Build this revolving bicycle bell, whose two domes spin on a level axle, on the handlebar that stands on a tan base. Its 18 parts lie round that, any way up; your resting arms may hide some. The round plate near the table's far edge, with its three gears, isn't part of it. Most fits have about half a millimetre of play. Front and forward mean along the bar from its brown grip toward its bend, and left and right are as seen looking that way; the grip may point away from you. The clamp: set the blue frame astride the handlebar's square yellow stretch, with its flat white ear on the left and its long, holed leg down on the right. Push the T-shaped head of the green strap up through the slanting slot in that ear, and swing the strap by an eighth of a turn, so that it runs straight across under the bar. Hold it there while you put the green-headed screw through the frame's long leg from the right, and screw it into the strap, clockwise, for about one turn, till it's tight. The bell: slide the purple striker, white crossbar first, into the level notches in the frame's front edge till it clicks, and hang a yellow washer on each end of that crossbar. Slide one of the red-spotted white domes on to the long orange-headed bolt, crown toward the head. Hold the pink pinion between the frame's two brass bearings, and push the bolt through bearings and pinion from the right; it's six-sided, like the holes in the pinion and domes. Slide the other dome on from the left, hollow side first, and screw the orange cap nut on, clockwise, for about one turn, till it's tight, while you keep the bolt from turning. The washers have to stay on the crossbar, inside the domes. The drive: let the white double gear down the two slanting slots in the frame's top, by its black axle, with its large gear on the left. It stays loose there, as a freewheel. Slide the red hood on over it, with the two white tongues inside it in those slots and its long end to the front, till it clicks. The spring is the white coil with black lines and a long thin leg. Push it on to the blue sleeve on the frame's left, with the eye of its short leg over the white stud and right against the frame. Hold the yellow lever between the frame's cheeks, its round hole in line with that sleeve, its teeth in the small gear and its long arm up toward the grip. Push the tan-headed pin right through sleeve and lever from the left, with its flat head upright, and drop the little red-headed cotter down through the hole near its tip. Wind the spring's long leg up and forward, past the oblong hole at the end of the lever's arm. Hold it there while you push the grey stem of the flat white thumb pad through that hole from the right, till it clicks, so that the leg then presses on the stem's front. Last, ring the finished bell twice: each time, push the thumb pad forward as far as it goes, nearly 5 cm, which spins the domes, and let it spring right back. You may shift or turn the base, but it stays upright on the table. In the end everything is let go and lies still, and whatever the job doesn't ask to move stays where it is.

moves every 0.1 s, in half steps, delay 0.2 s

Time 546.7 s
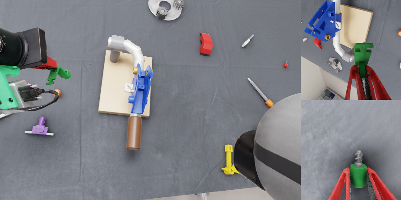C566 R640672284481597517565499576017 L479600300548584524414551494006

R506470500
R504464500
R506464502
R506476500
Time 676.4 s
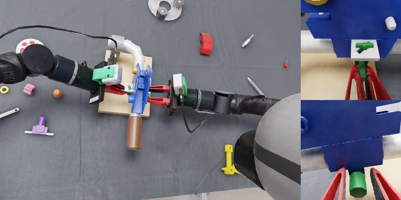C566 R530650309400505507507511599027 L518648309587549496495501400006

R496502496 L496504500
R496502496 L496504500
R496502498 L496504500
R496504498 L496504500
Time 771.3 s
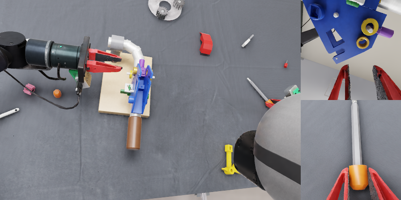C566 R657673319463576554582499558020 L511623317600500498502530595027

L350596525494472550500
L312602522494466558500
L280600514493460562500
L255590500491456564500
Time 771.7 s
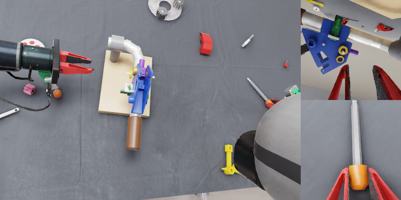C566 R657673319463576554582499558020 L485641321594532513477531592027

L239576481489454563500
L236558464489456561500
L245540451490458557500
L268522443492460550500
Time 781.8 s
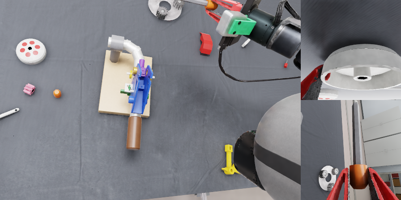C566 R556591343434535566504413549020 L395671312527586543415500553084

hold
hold
hold
hold
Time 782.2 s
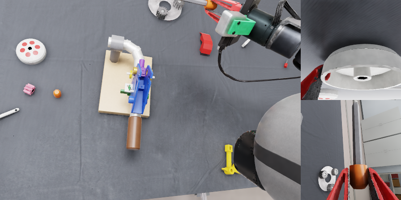C566 R555591343433534566504413549020 L395671312527586543415500553084

L500488500
L500476500
L500464504
L495462508
L493454516
L493452514
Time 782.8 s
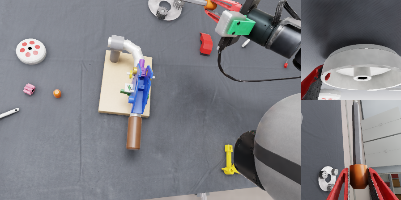C566 R555591343433534566504413549020 L396669310528587541416501554084

L493452514
L493464514
L493476514
L495482514
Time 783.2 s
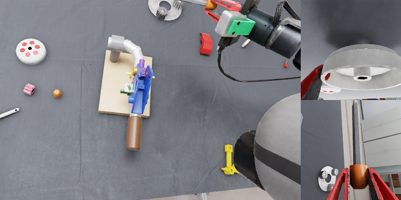C566 R555591343433534566504413549020 L396664310527587541416501554084

L495482514
L497482514
L497482516
L495486512
L498492506
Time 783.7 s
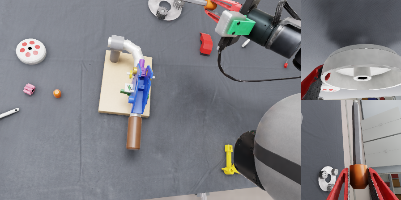C566 R555591343433534566504413549020 L396663311527586542416501554084

L500496502
hold
hold
hold
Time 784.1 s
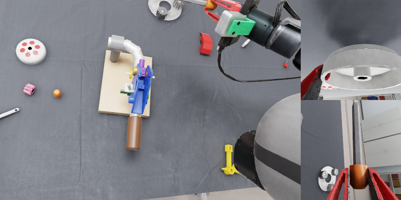C566 R555591343433534566504413549020 L395662312527586543416500554084

hold
L508500505500502498490
L531498514501506492490
L566496531503510484490
L604492552506514474490
L638486564509520465490
L665476570509524459490
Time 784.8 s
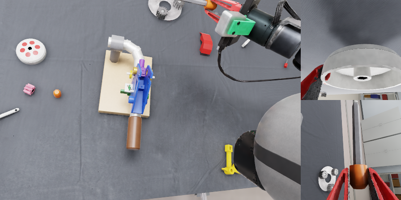C566 R555591343433534566504413549020 L404661315536583543418506557084

L683462572511528455490
L697446569514530449490
L708430566514530445490
L710414560516532443490
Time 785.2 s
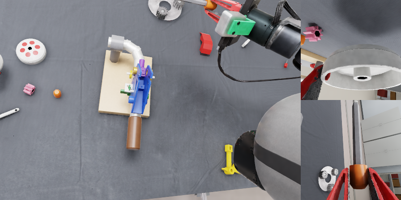C566 R555591343433534566504413549020 L437653328566564539435523572084

L709398550518532441490
L702386541519530439490
L688376532517528437490
L671372523517526437490
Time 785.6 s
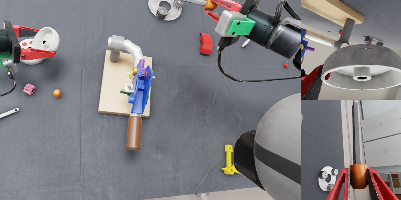C566 R555591343433534566504413549020 L475634338592527530462533586084

L651372517516524441490
L631378512514520445490
L612384510512516447490
L592396507508512452490
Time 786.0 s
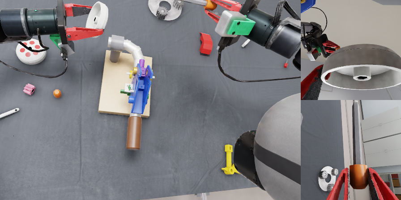C566 R555591343433534566504413549020 L504609342598485516489532594084

L576412504505510460490
L558428502505508466490
L542446501504506474490
L528466500501504484490
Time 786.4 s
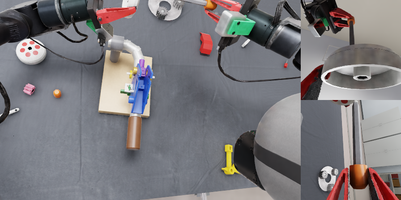C566 R555591343433534566504413549020 L517592344591459509503527596084

L512482501499502492490
L504492500
L502494500
L502494500
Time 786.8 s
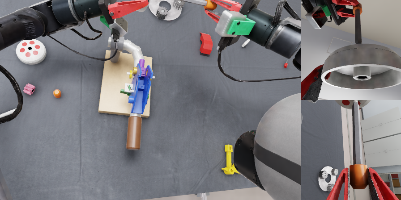C566 R555591343433534566504413549020 L521589344588454508506527596084

L502494500
L502494500
L502496500
hold
hold
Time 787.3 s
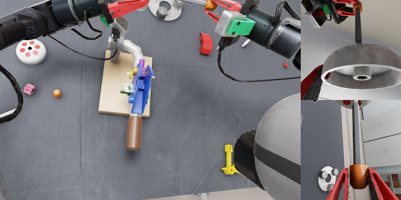C566 R555591343433534566504413549020 L521588344588453508506527596084

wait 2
L504500498508498499490
L504502498514498499490
L506502500510498501490
L506504500510498503490
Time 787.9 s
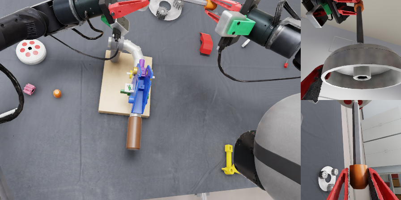C566 R555591343433534566504413549020 L521587344587451506506522597084

L506504498512498501490
L506502498512500501490
L506502498510500503490
L506504498506500502490
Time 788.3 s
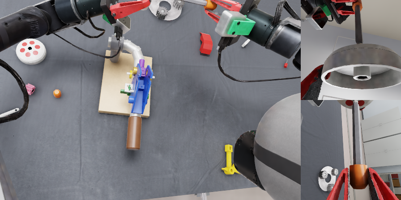C566 R555591343433534566504413549020 L522587344587450504505516599084

hold
L502504498
L500504498
hold
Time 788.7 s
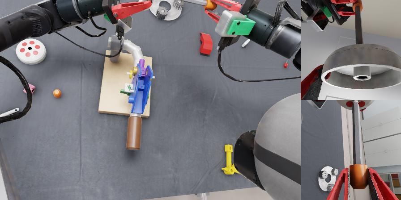C566 R555591343433534566504413549020 L522587344587450503505513599084

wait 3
L502500500
L504498500498500500490
L506498500
L508498501
L508498501
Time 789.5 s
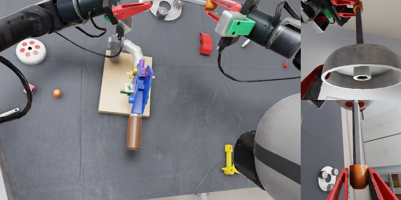C566 R555591343433534566504413549020 L523587343587451502505513599084

L508498501
L508500501
L508500499
L510500499
